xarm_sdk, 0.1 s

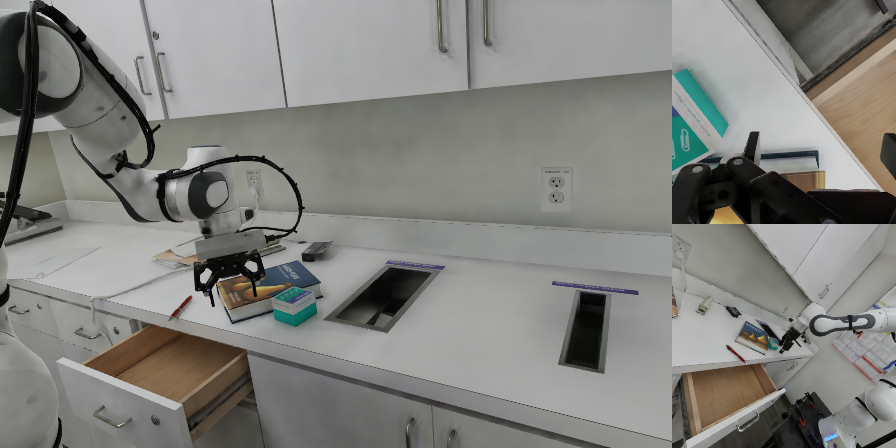R 509 133 83, 2 3 -100, -75 66 1, 88. Camera -144 -560 506, 81 51 -28, 50 -86 -11
arm.set_servo_cartesian([508.6, 133.2, 83.0, 179.7, 2.1, -131.2])
arm.set_gripper_position(850)

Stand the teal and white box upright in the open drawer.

arm.set_servo_cartesian([550.6, 106.9, 87.5, 180.1, 1.4, -121.7])
